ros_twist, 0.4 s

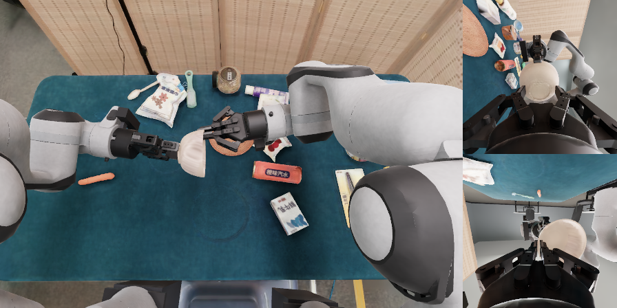R 461 78 228, -24 97 -1, -97 -24 -1, 6. L 403 142 231, -9 -100 -1, -7 0 100, 67. Camera 161 -11 861, 36 2 -93, 7 -100 0

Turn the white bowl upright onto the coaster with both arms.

right_twist: {linear: {x: 0.002, y: -0.001, z: 0.001}, angular: {x: 0.00, y: 0.00, z: 0.00}}
right_gripper: {position: 0.000}
left_twist: {linear: {x: 0.012, y: 0.113, z: -0.012}, angular: {x: 0.14, y: -0.02, z: -0.02}}
left_gripper: {position: 0.036}
